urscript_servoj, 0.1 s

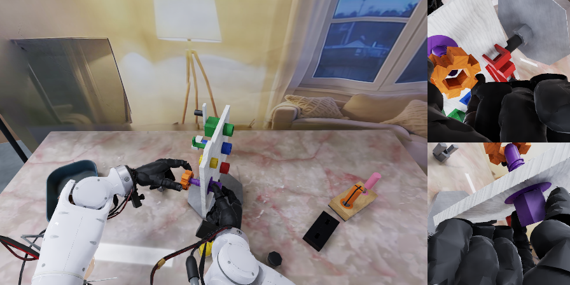R joints -83 -71 35 -102 51 -8 -66, 452 -19 179, 86 29 42, -46 11 88, 29, tips -15 -129 180, -14 -173 183, -18 -134 104, -4 -136 98, 14 -135 95. L joints 74 -81 -93 -73 26 -31 -51, 480 73 171, -33 -94 1, 90 -32 -31, 48, tips -1 120 199, 1 184 188, 1 131 108, 14 131 99, 30 132 94. Camera 91 -13 720, 71 0 -71, 1 -100 0
servoj([-1.4506, -1.2351, 0.6105, -1.7855, 0.8871, -0.1395, -1.1591]) # right
rq_move(177) # right
set_thumb([-0.015, -0.129, 0.180]) # right
set_index([-0.014, -0.173, 0.183]) # right
set_middle([-0.018, -0.134, 0.104]) # right
set_ring([-0.004, -0.136, 0.098]) # right
set_little([0.014, -0.135, 0.095]) # right
servoj([1.2841, -1.4128, -1.6258, -1.2695, 0.4496, -0.5479, -0.8837]) # left
rq_move(124) # left
set_thumb([-0.001, 0.120, 0.199]) # left
set_index([0.001, 0.184, 0.188]) # left
set_middle([0.001, 0.131, 0.108]) # left
set_ring([0.014, 0.131, 0.099]) # left
set_little([0.030, 0.132, 0.094]) # left

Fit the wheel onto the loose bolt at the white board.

rq_move(255) # right
set_thumb([-0.016, -0.129, 0.180]) # right
set_index([-0.015, -0.173, 0.183]) # right
servoj([1.2926, -1.4250, -1.6187, -1.2833, 0.4610, -0.5387, -0.8749]) # left
rq_move(249) # left
